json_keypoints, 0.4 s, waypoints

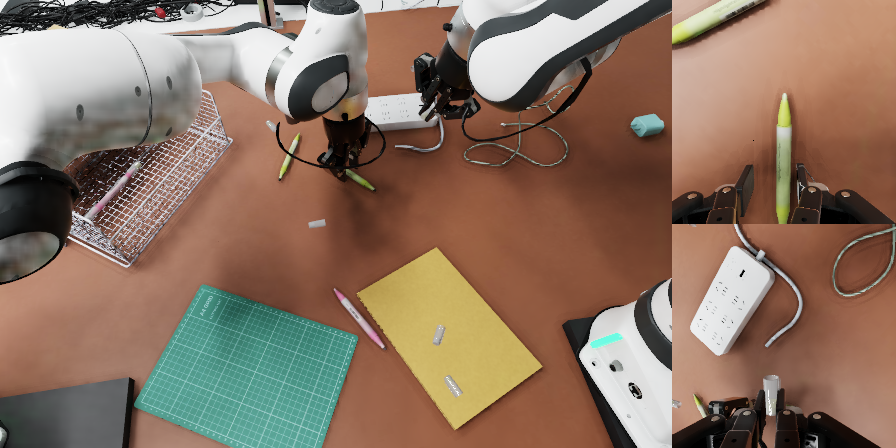R 413 -278 173, 24 19 -95, -77 -55 -31, 13. L 423 -135 26, -3 -5 -100, 69 -73 1, 40. Camera -133 -55 716, 53 -5 -85, -13 -99 -3
{"right": {"points": [383.2, -299.8, 287.0, 425.3, -268.4, 177.9, 399.7, -286.6, 167.8]}, "left": {"points": [426.1, -129.8, 145.7, 443.2, -157.0, 26.3, 402.2, -113.7, 25.5]}}

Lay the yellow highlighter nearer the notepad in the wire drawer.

{"right": {"points": [383.1, -299.7, 287.0, 420.2, -271.8, 175.9, 404.6, -282.9, 169.7]}, "left": {"points": [432.7, -130.8, 133.9, 448.8, -162.0, 15.2, 408.4, -117.0, 13.4]}}
